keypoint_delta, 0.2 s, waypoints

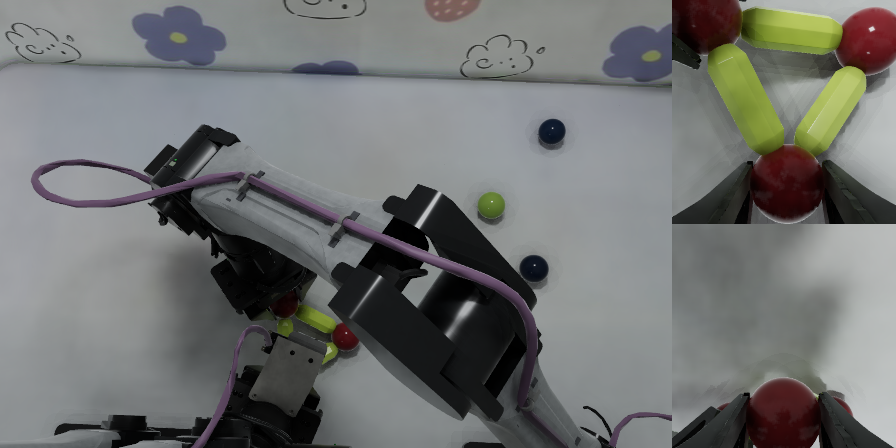R -74 673 136, 18 94 -30, 81 3 58, 34. L -70 690 47, 14 83 54, 92 9 -38, 34. Camera 721, -2 94 33, 100 2 0

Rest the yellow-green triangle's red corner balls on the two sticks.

R502500497527500516471498476 L500500500468497515531503489
